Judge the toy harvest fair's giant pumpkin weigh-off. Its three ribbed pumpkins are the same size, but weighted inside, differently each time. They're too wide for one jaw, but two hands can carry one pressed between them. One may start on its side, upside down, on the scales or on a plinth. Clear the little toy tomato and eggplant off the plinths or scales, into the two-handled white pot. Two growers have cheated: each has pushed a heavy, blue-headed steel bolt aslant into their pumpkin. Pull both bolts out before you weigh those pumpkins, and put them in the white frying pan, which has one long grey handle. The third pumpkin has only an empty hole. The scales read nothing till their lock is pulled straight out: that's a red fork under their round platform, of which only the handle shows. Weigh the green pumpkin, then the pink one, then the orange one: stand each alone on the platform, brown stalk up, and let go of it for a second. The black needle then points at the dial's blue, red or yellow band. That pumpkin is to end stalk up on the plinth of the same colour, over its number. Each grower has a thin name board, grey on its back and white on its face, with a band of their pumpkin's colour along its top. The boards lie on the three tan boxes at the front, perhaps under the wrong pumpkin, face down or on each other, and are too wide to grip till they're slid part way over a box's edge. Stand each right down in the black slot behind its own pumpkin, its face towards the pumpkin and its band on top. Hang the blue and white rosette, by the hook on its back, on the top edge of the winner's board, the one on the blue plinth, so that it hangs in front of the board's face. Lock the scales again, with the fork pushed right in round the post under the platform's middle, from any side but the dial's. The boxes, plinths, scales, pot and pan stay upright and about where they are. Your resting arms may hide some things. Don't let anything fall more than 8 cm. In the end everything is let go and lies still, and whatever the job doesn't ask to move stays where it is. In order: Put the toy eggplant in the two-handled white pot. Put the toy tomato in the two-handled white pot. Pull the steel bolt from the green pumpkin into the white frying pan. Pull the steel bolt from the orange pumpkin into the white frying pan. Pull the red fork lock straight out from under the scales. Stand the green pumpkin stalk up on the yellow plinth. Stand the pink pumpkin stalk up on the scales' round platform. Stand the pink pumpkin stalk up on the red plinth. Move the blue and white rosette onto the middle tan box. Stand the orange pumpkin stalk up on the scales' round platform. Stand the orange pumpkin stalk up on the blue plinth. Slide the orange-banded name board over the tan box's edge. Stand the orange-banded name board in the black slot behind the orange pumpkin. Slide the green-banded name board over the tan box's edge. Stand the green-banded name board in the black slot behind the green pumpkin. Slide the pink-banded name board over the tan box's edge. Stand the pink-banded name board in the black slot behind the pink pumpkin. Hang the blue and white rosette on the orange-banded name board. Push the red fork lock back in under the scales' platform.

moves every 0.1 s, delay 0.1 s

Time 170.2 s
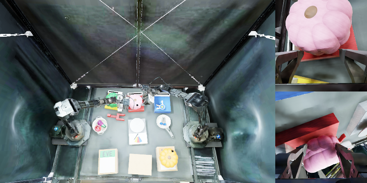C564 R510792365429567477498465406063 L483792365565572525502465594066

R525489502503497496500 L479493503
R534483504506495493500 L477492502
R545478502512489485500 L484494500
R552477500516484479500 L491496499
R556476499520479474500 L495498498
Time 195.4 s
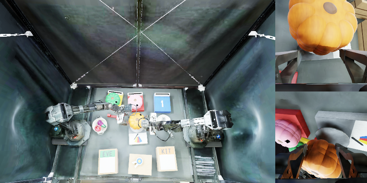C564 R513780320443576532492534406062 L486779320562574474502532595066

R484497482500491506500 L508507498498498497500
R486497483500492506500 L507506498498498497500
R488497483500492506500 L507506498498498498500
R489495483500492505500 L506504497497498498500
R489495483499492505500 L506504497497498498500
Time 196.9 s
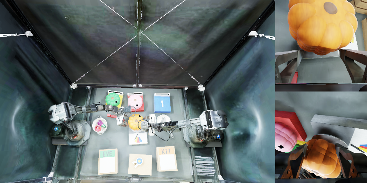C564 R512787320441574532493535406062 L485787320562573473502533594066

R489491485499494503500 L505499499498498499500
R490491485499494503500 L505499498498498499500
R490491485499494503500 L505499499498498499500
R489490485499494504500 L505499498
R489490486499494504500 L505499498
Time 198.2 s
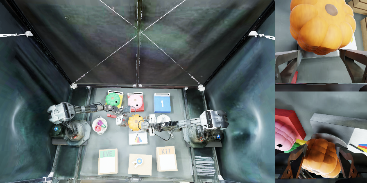C564 R512786319439573530496535406062 L485785320563572473503533594066

R510495500 L486498505
R514496501 L484499503
R513496502 L484501501
R511496500 L485503500498499502500
R511496499 L487503499498499502500
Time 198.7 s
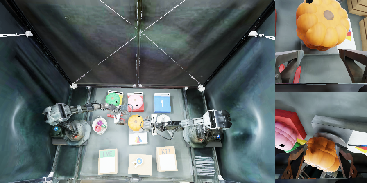C564 R516785319438573529497534406062 L481782322565571474502532595066

R511496499 L487504500498499502500
R510496499 L487504499497500502500
R510496499 L487504500497499502500
R508497499 L489504500498499502500
R506498499 L492506499498500502500
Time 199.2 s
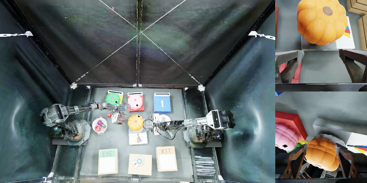C564 R519784320437573528497534406062 L477781322565571474502533595065

R503498499 L494507498497499503500
R503500498 L495507498497499502500
R502499498 L495507499498499502500
R502499498 L496506499498499502500
R502499498 L495507499498499502500
R502499498 L496507498497499502500
R502499498 L496507498497499502500
R502499498 L496506498497499502500
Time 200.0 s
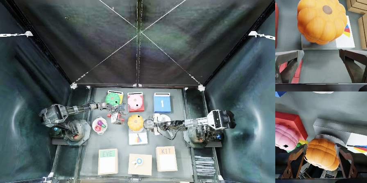C564 R520784320437573528497534406062 L477780322565571474502532595065

L496506498497499502500
L496507499498499502500
L496506499498499502500
L496507498497499502500
L496507498497499502500
L496507498497499502500
L496507498498500502500
L496507499498499502500
L496507499498499502500
L496507498497500502500
L496507498497500502500
L496507499498499502500
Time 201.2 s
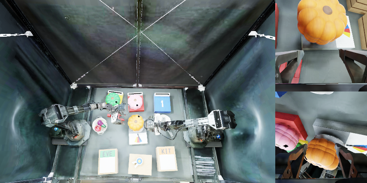C564 R520784319437573528497534406062 L477780322565571474502532595065

L496507499498499502500
L496507499498499502500
L496506498497499502500
L496507498497499502500
L496507498497499502500
L496507499498499502500
L496507499498499502500
L495507498497499502500
L495507498497500503500
L495507498497500503500
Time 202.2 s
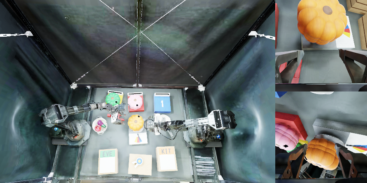C564 R520784319437573528497534406062 L477780322565571474502532595065

L496507499498499502500
L497506500
L497506500497499502500
L497506499497499502500
L496506499497499502500
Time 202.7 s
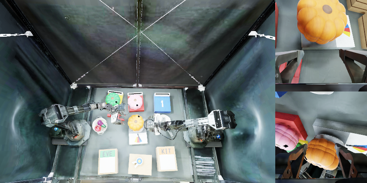C564 R520784319437573528497534406062 L477781322565572474503532595065

L497507499498499502500
L497506499498499502500
R499503501 L498511496497498498500
R496505502 L501516493497496494500
R492507502 L504521491497495492500
R489508503 L507523489496494492500
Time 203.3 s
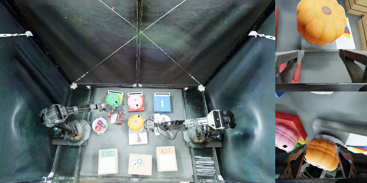C564 R520785319437573528498534406062 L478782322570567476504531595065

R483505502 L512521489495495495500
R479501502 L514518491495496497500
R478499501 L515514494496497499500
R479498501 L515510496496498501500
R483497500 L514506497497499501500
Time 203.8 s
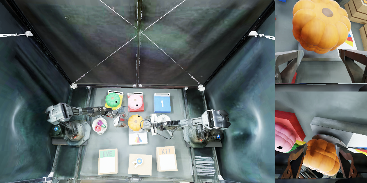C564 R514788320438573528498534406062 L484787319577560478502532595065

R486496499 L511505497
R486494499 L510503495
R486493498 L510502495
R487491498500500503500 L508501494
R488491497500499503500 L506500494
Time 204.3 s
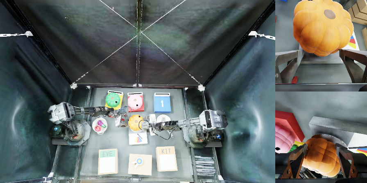C564 R513789320440574528498534406062 L486788320576561479500532595066

R489491496500499503500 L505501494497501499500
R488490495500499504500 L503502495497501500500
R488489495500499503500 L503499495
R487486494500499503500 L504497495
R487478494500499504500 L504489495
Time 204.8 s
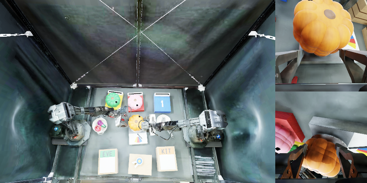C564 R513789320440575529497534406062 L486788320576561479501532595066

R486470494500499504500 L505482495
R485461494500499505500 L506473496
R484456494499499505500 L507469496
R484455494499498505500 L508469495
R483456493499498506500 L509470496499501497500
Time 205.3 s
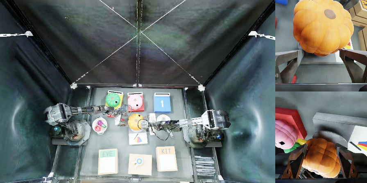C564 R513782320442576529498534406062 L486781320575563478500533594066

R483465493499498507500 L508479496499501497500
R483471494499498508500 L508485496499501497500
R482476494500498508500 L508489496499500497500
R482477495500498507500 L509490497499500497500
R482478494500498507500 L509490496499501497500
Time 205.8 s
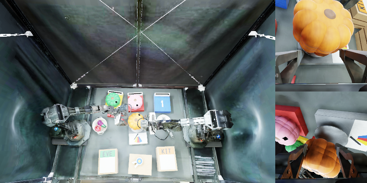C564 R513778320443577529498534406062 L485777320575563478500533594066

R482478494500497507500 L509491496498501498500
R482478494500497508500 L509491496498501497500
R482478494500498508500 L509491496498500497500
R483478494500497508500 L509491496499500497500
R482478494500497508500 L509491495498500497500
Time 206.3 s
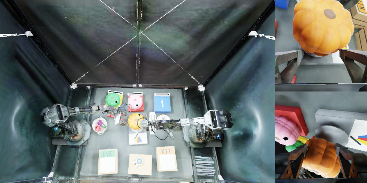C564 R512778320443577529498534406062 L485777320575563478500533594066

R482478494500497508500 L509491495498500497500
R483478494500497508500 L509491495498501497500
R489476502500498507500 L514489499498500498500
R495473510500499507500 L519487503498500498500
R503472516500499508500 L526485509498501497500
R509472520500500508500 L531486511498501497500
R511475520500499508500 L533488511498501498500
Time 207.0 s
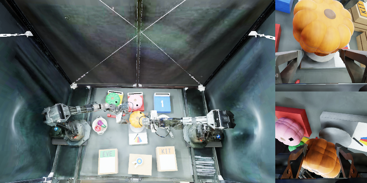C564 R516776324443577529498534406062 L489775324575563479499533594066

R512477519500499508500 L533490509498501498500
R511479518499500508500 L532492507497501498500
R510481517499500508500 L531494505498502498500
R509483517499501507500 L529494503498502499500
R508484517499501507500 L529494502498502499500
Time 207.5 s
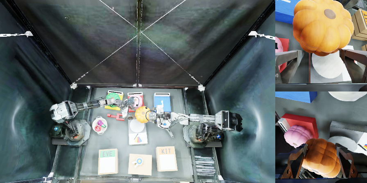C564 R527773332443577528499534406062 L500772332576562480499533594066

R507485517499501507500 L529495501498502499500
R507486517500501507500 L529495499498503498500
R506486516500502508500 L529495498498503498500
R506487516500502507500 L529495497498503498500
R507488515500502507500 L530494496498503498500
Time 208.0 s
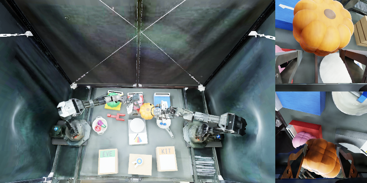C564 R535773339442577528500533406062 L508772338575563480498533594066

R507489515499502507500 L529494496498503498500
R508489515499502507500 L530494495498503498500
R508491515499502506500 L531493495498503498500
R509491514499502506500 L532493495498503498500
R510492513499502506500 L533494494498503498500
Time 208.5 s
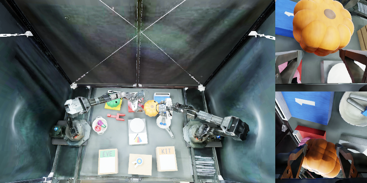C564 R543774345441576527500533406062 L516773345575563480497533594066

R511493513499502506500 L534493494498503497500
R510493513499502506500 L534493494498503497500
R510494512499502505500 L534492493498503497500
R509495511499502505500 L534493493498503498500
R508495511499501505500 L534492492498503497500
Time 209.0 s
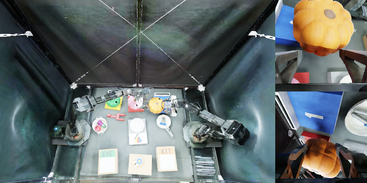C564 R553775351440575528498533406062 L526773351575564480497533594066

R508495510499500505500 L534493492498503497500
R507495510499500505500 L534491491498503497500
R506496509499500505500 L534493490498503497500
R504498510499500505500 L535493489498503497500
R503500509499499504500 L535496489497502496500
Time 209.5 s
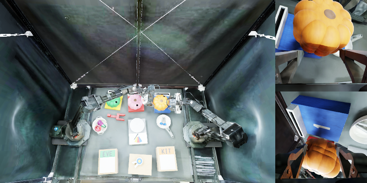C564 R562777357440574530497535406062 L535774357574564480498532595066

R499505507498498504500 L533499488498502496500
R495509504498498504500 L531503485498502496500
R489513499498497505500 L526506481498502496500
R485513495498497505500 L521506477497502495500
R483508493498497505500 L518501476497502495500
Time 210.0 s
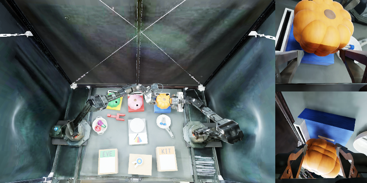C564 R568783362440574531496536407062 L541780362574565481497532595066

R483506492497497505500 L517498474497502495500
R482505491497496505500 L516498473497502496500
R483506490497496504500 L515499472497502496500
R483504490498496504500 L515497472497503496500
R484504490497496504500 L514498472497503496500
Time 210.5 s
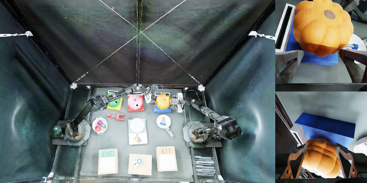C564 R568787363440573532495536407062 L541784363575564481497532595066

R483505490497495504500 L514498472497503497500
R483505489497495504500 L514499472497503497500
R484502490497495504500 L514497472498503497500
R484501489497495503500 L514496471498503497500
R485501489497495503500 L513496472498503497500
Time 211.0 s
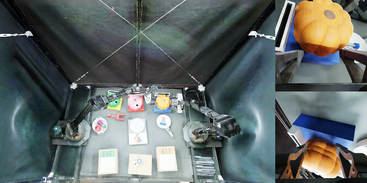C564 R568789363439573532494536407062 L541786363575563480497533595066

R485501489497496503500 L512494471498503497500
R485500490497496503500 L511493471498503497500
R485500490497496502500 L511493471498502497500
R486500490497496502500 L512490472498502497500
R486500490497496502500 L512489473498503497500
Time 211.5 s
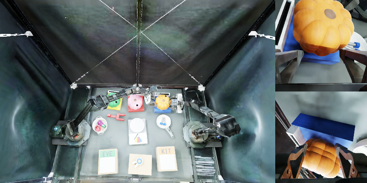C564 R567790363439573531495536407062 L541788363575563480497533594066

R486499491497496502500 L512489473498503497500
R486499491498496502500 L512490474498503498500
R486499491498496502500 L512490473498503498500
R486499491498495502500 L512489473499504498500
R486499491498495502500 L512489473499504497500
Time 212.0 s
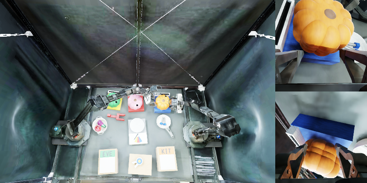C564 R567790362439573531494535406062 L541788362575563480497533594066

R486499491498495502500 L512490473498504498500
R488498492498495503500 L510491476498503498500
R489498493498495503500 L508491478498503498500
R491498494498496503500 L506492481498504497500
R493498496499496502500 L503495484498503498500
R495498497499496502500 L501495487498503498500
R497499498499496501500 L499497489498503499500
R503497500499497501500 L494496491499503499500
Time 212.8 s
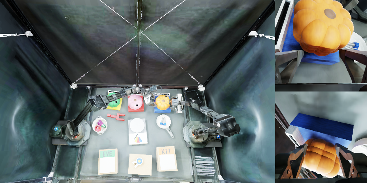C564 R567790362437572529496534406062 L541788362576562479499533594066

R507495502 L489494495
R514487499498499500500 L484489498
R519480496497500499500 L481483501
R516475485494499496500 L485485504
R512474476492498493500 L491488505
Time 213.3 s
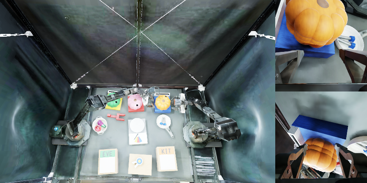C564 R573786359438574525498531405062 L536788359575562476502534594066

R506479477494497494500 L495491504
R500484473494497493500 L498490502
R495487467492497492500 L498491502
R491488462491497492500 L498493503
R490491461491496492500 L498495502
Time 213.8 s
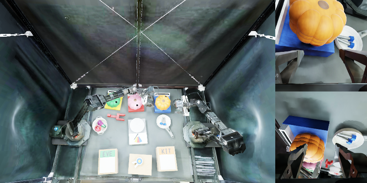C564 R575778347446583515501519402062 L535787360575561477502534594065

R489493461491497492500 L498495502
R489494464492497492500 L498495502
R488495464493497492500 L498495501
R488495463493497492500 L499497501
R489495469494497494500 L499498501
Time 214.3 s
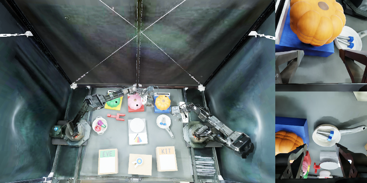C564 R572777329457590502505505400062 L534786360576561477502534594065

R489496468493497494500 L500498500
R487496466493498494500
R488497468493497494500
R487498467493497494500
R487499465492499493500 L499498501
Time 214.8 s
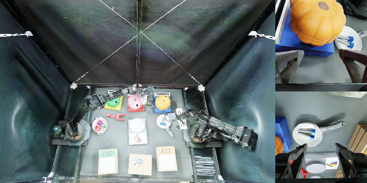C564 R568776315466594492507494400062 L534786360576561477501534594065

R486499464493498493500
R486500463492497492500
R485501461492497492500
R484501459491498492500
R487500469493498494500
